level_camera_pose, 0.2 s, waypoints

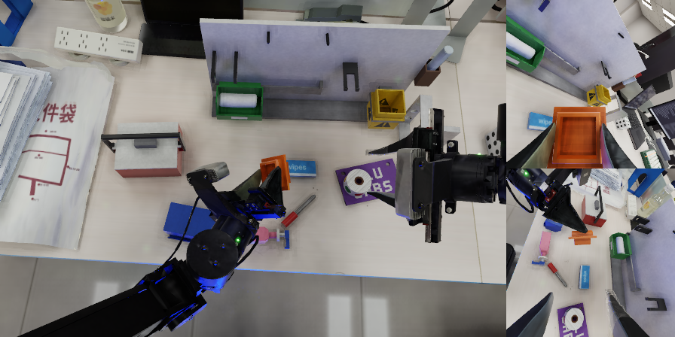R 176 521 167, -77 59 24, -1 -38 92, 53. L 27 598 187, 47 21 86, 60 -79 -14, 43. Camera 759, 1 95 31, 100 -1 0
R544630292423559524499462592053 L507650297547521586560421486043

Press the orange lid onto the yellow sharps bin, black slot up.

R537632293419555518491458590052 L514641294559493580534412467031
